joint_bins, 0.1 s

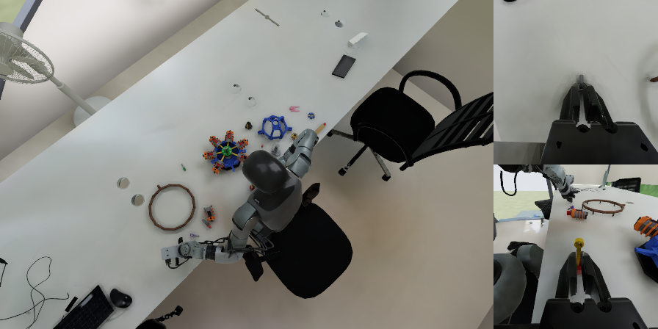R joints -43 -60 100 -10 22 -36 -4, 103 -7 53, 12 95 -28, 99 -13 0, 5. L joints 10 41 41 12 -62 36 22, 137 490 10, 38 61 -70, 85 -53 0, 6. Camera -76 196 1235, 23 -20 -95, -68 -74 -1

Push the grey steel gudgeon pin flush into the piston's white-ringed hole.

128 128 128 128 128 128 128 0 132 129 133 119 122 135 134 0
